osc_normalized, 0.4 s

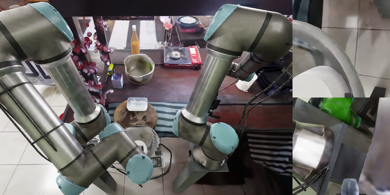R 222 -385 139, -86 19 -47, 51 31 -81, 20. L -44 9 166, 35 2 -93, -93 -7 -35, 3. Camera -265 -13 901, 63 0 -78, -1 -100 0

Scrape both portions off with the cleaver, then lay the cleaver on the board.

[0.108, -0.437, -0.014, -0.006, -0.038, -0.080, 1.00, 0.646, -0.074, 0.011, 0.002, 0.001, -0.023, 1.00]
